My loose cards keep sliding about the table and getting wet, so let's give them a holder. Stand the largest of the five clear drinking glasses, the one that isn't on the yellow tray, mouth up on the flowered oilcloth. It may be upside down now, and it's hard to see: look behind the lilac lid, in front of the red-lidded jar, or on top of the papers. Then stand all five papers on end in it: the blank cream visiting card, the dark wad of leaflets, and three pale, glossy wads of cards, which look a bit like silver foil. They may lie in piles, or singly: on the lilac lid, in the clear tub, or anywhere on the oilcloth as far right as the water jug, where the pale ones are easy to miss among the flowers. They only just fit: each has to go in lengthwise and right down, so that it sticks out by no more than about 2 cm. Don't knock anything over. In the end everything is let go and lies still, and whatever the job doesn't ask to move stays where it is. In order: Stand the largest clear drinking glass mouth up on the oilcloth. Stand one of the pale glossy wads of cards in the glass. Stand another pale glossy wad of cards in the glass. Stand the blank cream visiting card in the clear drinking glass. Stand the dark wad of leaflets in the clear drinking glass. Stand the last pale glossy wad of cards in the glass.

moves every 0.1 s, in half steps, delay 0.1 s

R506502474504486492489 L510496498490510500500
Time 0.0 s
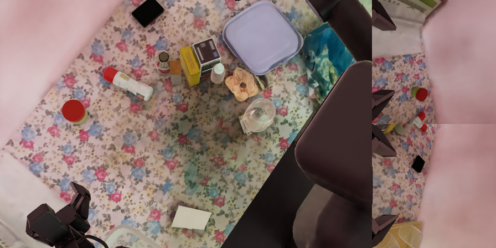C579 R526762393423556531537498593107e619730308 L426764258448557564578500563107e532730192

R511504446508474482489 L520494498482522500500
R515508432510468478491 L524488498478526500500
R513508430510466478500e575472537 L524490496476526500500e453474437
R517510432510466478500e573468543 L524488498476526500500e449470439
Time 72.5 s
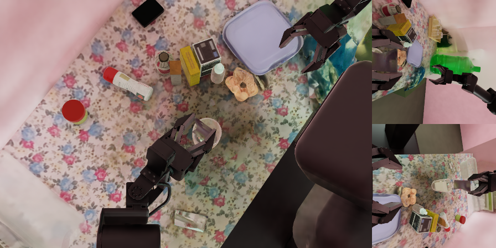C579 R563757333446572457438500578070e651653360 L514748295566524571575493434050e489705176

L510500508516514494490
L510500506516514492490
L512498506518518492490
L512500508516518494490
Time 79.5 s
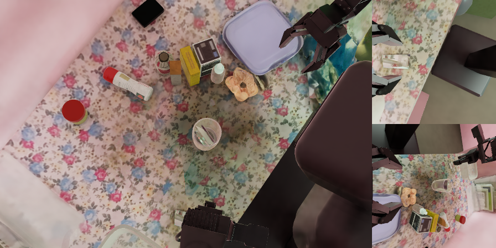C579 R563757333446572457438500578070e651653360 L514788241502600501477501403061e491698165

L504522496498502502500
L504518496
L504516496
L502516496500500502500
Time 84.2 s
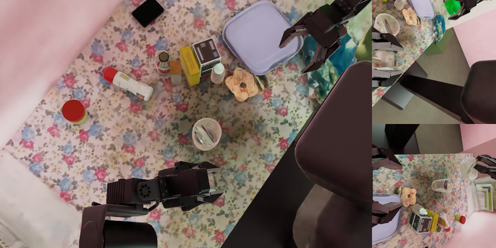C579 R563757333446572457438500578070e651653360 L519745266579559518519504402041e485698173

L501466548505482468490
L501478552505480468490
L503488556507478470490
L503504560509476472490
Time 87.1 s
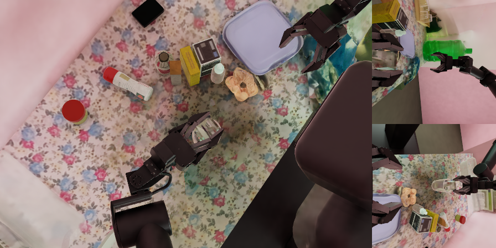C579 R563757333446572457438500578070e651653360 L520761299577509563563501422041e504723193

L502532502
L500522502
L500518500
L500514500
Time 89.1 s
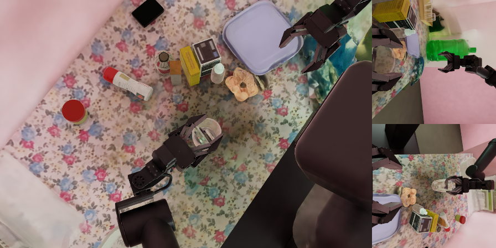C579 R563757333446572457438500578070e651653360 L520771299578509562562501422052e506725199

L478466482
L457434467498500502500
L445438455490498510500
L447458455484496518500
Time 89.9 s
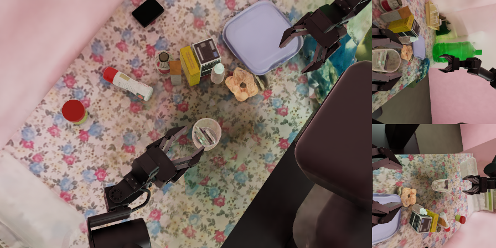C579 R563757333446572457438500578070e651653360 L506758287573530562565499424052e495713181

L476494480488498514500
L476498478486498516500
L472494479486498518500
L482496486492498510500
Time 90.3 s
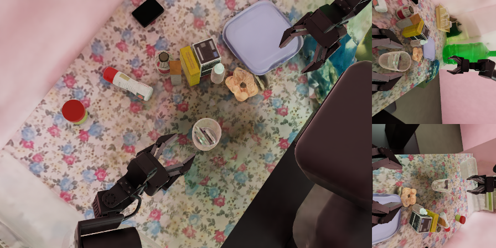C579 R563757333446572457438500578070e651653360 L501757283568542560566499425052e492707175

L486496490494498508500e500492488
L486500488492498508500e500492488
L486498488492498508500
L486500488492498508500
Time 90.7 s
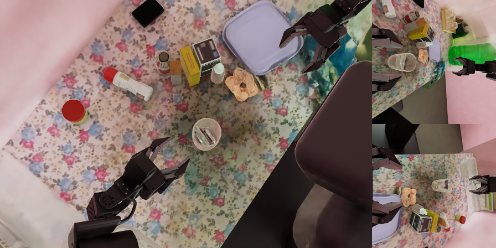C579 R563757333446572457438500578070e651653360 L498757281565548558567498426052e491704172

L486498490494498510500
L486496490494498510500
L488496490494500506500
L490498496
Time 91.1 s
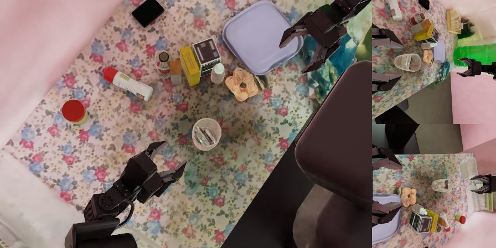C579 R563757333446572457438500578070e651653360 L496756279562554557568499427052e490702171

L494500498
hold
hold
hold
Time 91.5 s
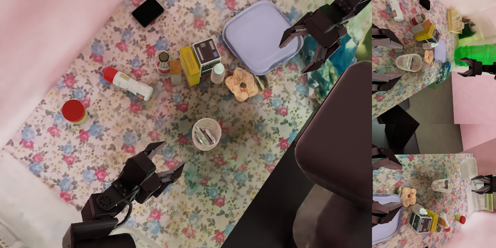C579 R563757333446572457438500578070e651653360 L496756279562554556568499426052e489701171

hold
hold
hold
hold
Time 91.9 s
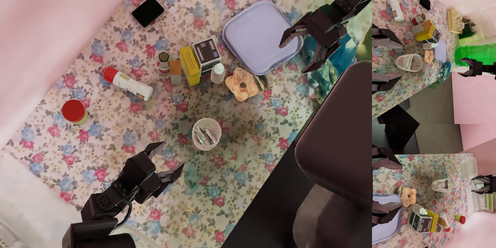C579 R563757333446572457438500578070e651653360 L496756279562554556568499426052e489701171

hold
hold
hold
hold
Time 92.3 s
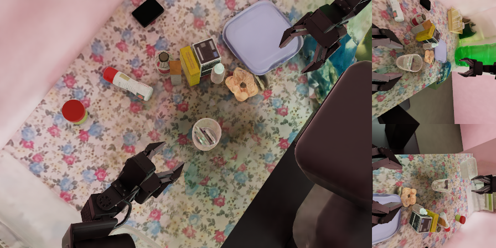C579 R563757333446572457438500578070e651653360 L495756279562555556568499426052e489701171

hold
hold
hold
hold
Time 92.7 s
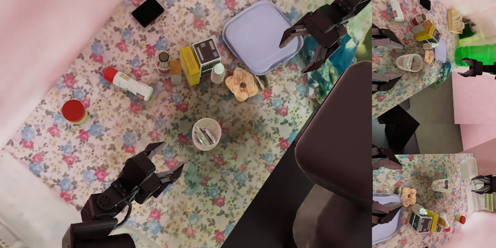C579 R563757333446572457438500578070e651653360 L495756279562555556568499426052e489701171

done
